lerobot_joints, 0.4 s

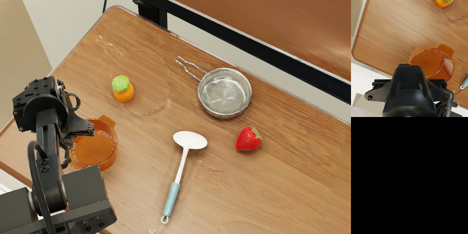R joints 48 6 29 2 55 20, 185 209 82, 0 0 -100, 44 -90 0, 4. Camera -22 -110 857, 38 22 -90, 50 -87 0
{"j1.pos": 48.1, "j2.pos": 6.5, "j3.pos": 29.1, "j4.pos": 2.1, "j5.pos": 54.9, "j6.pos": 19.9, "grip.pos": 8}

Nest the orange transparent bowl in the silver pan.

{"j1.pos": 40.5, "j2.pos": 6.1, "j3.pos": 23.7, "j4.pos": 1.7, "j5.pos": 61.2, "j6.pos": 14.6, "grip.pos": 0}
